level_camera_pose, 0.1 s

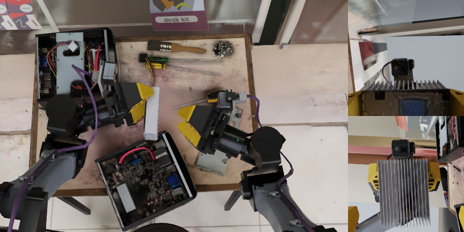R 21 859 233, -91 1 42, 1 100 -2, 92. L -53 853 280, 95 0 32, 0 -100 0, 70. Camera 1052, 0 96 27, 100 0 0
R505715308409501542501600498092 L487713320595500532500400500070

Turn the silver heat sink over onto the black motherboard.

R505715308409501542501600498093 L487712320595499532499400499029
